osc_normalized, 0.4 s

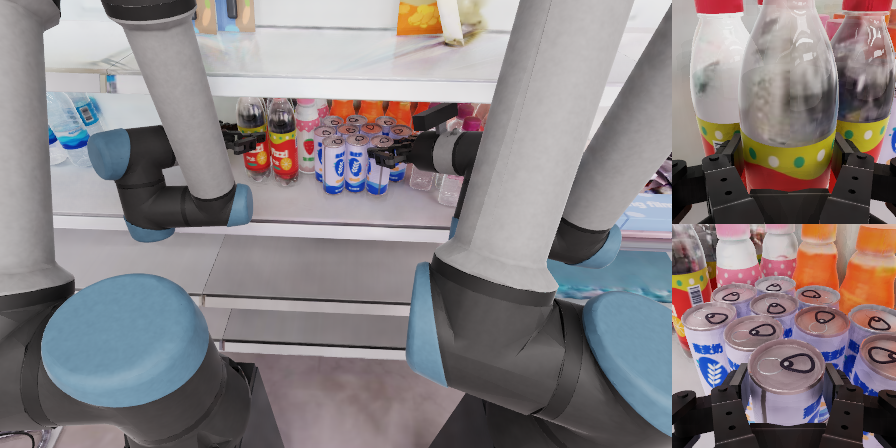R 493 -35 120, 68 63 -37, 68 -73 0, 48. L 526 257 130, 78 -57 -26, -59 -81 0, 55. Camera -151 39 501, 73 3 -69, 5 -100 1

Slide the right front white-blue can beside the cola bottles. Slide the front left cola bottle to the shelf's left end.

[-0.251, 0.228, 0.002, 0.000, 0.000, 0.000, 0.81, -0.199, 0.286, -0.002, 0.000, 0.000, 0.000, 0.63]
